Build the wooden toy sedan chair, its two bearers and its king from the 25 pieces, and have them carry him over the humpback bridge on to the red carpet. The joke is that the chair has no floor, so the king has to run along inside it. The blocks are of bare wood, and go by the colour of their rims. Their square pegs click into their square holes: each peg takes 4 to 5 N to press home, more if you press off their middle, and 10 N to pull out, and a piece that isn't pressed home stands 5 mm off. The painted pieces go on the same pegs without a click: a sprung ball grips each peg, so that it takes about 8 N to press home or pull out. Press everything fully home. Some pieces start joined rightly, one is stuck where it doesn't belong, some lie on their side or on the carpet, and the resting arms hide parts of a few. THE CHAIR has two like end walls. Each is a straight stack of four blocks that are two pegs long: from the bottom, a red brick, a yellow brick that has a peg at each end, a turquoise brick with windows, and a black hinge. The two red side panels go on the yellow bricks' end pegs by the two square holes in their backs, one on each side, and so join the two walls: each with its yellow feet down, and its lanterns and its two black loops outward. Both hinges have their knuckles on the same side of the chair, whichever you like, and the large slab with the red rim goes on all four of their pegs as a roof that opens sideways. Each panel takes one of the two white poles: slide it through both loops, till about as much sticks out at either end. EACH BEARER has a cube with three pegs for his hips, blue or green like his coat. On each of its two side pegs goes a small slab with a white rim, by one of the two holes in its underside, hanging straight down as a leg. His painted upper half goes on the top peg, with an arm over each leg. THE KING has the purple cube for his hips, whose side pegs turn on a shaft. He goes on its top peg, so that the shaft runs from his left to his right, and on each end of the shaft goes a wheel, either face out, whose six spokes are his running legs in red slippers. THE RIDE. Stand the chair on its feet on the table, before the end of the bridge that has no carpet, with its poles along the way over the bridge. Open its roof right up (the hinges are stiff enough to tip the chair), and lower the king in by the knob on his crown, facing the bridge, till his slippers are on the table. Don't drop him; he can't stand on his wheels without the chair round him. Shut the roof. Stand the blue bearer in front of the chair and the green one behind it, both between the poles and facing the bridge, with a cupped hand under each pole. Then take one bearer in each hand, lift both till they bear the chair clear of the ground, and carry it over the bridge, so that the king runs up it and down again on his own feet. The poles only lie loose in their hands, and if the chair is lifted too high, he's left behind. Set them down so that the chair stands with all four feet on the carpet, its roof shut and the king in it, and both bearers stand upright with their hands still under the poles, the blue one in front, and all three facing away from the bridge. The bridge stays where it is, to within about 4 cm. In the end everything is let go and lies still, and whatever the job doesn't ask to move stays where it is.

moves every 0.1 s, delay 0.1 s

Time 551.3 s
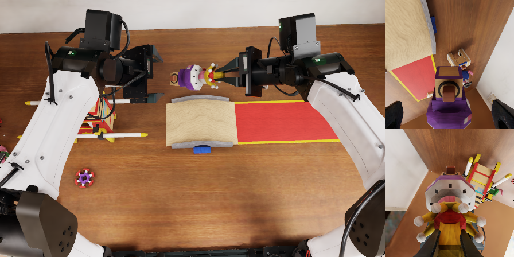C568 R512639338417550524500543410016 L479644340554575538498457590075

R500498501
R500498501
R499498501
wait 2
R500498501
R500498501
hold
L505507502
L511513505
